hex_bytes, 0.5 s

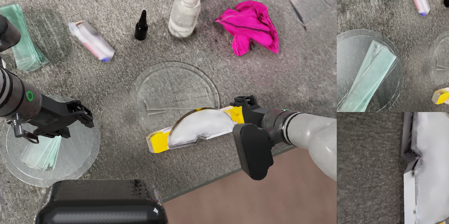R 277 833 384, -20 85 49, -34 -53 78, 43. L -54 697 282, 44 88 15, 84 -47 27, 39. Camera 864, 13 90 41, 99 -15 0

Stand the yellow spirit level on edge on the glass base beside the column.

7FD9368A566A80D80FFFF800800800800800800628
